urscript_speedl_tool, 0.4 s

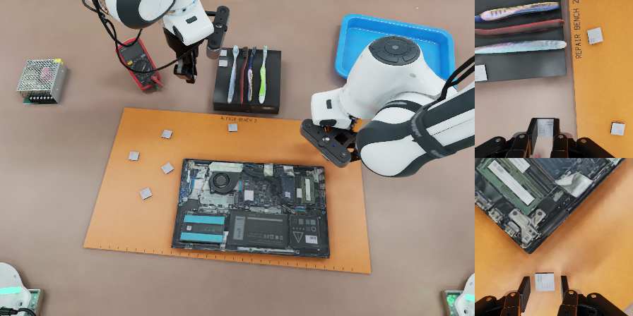R 234 692 349, 0 100 1, -68 0 74, 40. L -118 608 526, 0 100 0, -17 0 -98, 22. Camera 709, 0 90 43, 100 0 0

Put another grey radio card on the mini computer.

speedl(in_tool([0.000, 0.000, 0.000, 0.00, 0.00, 0.00]), a=5) # right
rq_move(140) # right
speedl(in_tool([0.083, -0.075, 0.045, 0.00, -0.01, -0.11]), a=5) # left
rq_move(255) # left
